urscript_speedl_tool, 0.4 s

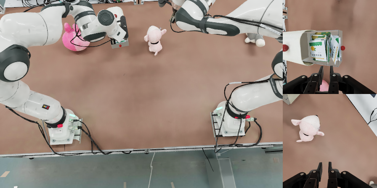R 191 791 746, 11 93 35, 63 -34 70, 17. L -196 925 735, -9 90 43, 17 44 -88, 18. Camera 1161, -2 94 35, 100 2 0

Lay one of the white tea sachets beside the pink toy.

speedl(in_tool([0.000, 0.001, -0.001, -0.01, 0.00, 0.00]), a=5) # right
rq_move(203) # right
speedl(in_tool([0.001, 0.001, -0.001, 0.00, 0.00, 0.00]), a=5) # left
rq_move(204) # left
